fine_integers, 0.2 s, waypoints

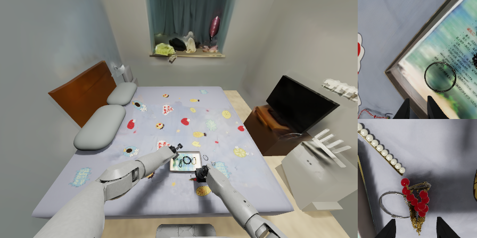R 455 -95 59, 7 20 -98, -99 -7 -9, 37. L 648 105 95, 37 -6 -93, -70 -67 -23, 16. Base. Camera 155 62 1041, 71 0 -70, 0 -100 0
45467,-9509,5922,-21620,19977,1175,3707,64751,10542,9536,-27319,12220,-5614,1630,0,0,0

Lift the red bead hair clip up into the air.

45268,-9314,5397,-21684,19935,1093,3836,64751,10539,9538,-27310,12214,-5583,1722,0,0,-1
